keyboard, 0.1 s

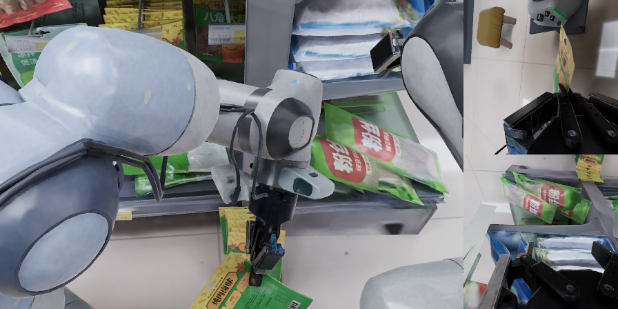R 261 463 528, -2 88 47, -99 4 -12, 88. L 40 760 337, -20 75 -63, -19 61 77, 4. Camera 1130, 0 78 62, 100 0 0

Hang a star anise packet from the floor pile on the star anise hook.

L> a7 r7 w2 k1 q7 x4
